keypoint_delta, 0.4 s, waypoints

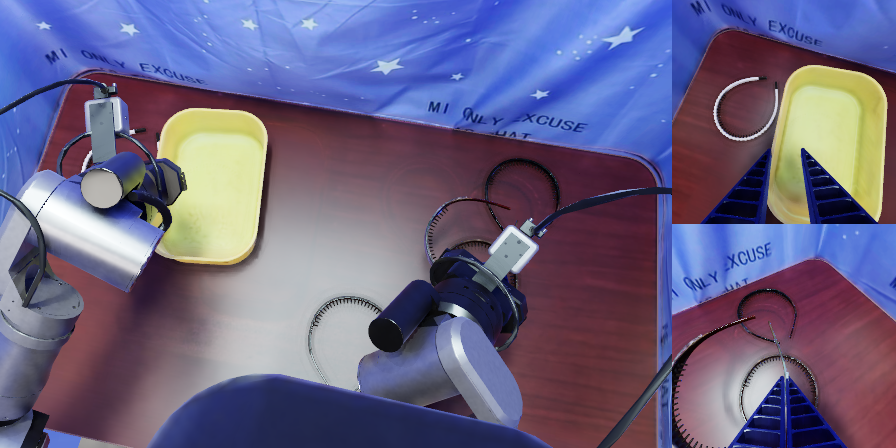R 220 775 198, 49 65 57, 77 -1 -64, 4. L -254 737 318, -10 80 59, 99 1 16, 31. Camera 878, 0 95 32, 100 0 0

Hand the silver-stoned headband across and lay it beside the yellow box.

R426478520449499523448499539 L569477495570504465565504517
